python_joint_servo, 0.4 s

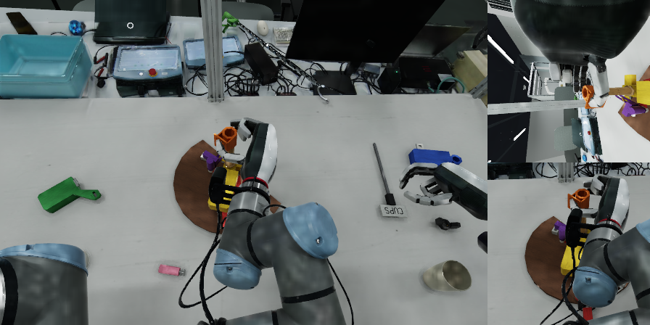R joints 40 -116 127 -193 -66 -37, 460 -506 226, 16 97 -19, 95 -21 -24, 37, tips -29 110 191, -30 161 192, -52 159 185, -19 106 114, -62 116 85. L joints -15 -167 -71 57 35 182, 591 -47 280, 48 51 -71, -72 69 0, 52, tips -66 -96 180, -64 -167 184, -84 -159 173, -37 -102 119, -79 -117 77. Camera 186 -29 844, 50 -7 -86, -6 -100 5
right.servo_j([0.698, -2.025, 2.215, -3.366, -1.151, -0.645])
right.gripper.move(0.037)
right.move_thumb(-0.029, 0.110, 0.191)
right.move_index(-0.030, 0.161, 0.192)
right.move_middle(-0.052, 0.159, 0.185)
right.move_ring(-0.019, 0.106, 0.114)
right.move_little(-0.062, 0.116, 0.085)
left.servo_j([-0.269, -2.915, -1.231, 0.995, 0.617, 3.174])
left.gripper.move(0.052)
left.move_thumb(-0.066, -0.096, 0.180)
left.move_index(-0.064, -0.167, 0.184)
left.move_middle(-0.084, -0.159, 0.173)
left.move_ring(-0.037, -0.102, 0.119)
left.move_little(-0.079, -0.117, 0.077)

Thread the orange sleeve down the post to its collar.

right.gripper.move(0.040)
right.move_ring(-0.018, 0.106, 0.114)
left.servo_j([-0.266, -2.911, -1.228, 0.985, 0.614, 3.173])
left.gripper.move(0.003)
left.move_thumb(-0.066, -0.096, 0.181)
